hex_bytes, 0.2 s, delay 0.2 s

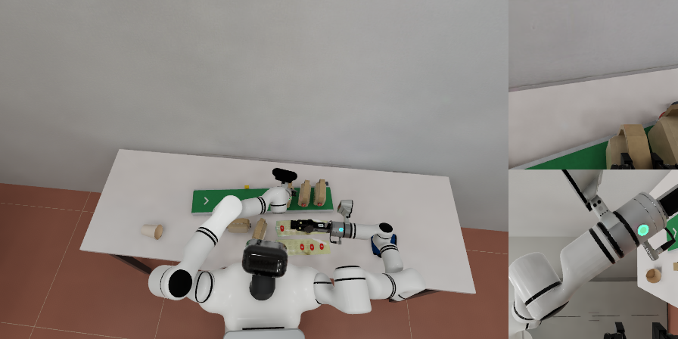R 130 1090 369, -99 7 13, 7 100 -1, 34. L 131 1239 590, 19 82 55, 95 -2 -30, 22. Camera 1398, -2 87 49, 100 2 0

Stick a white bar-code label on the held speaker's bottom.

8008008008008008006EF82180E7F8800800800FDB
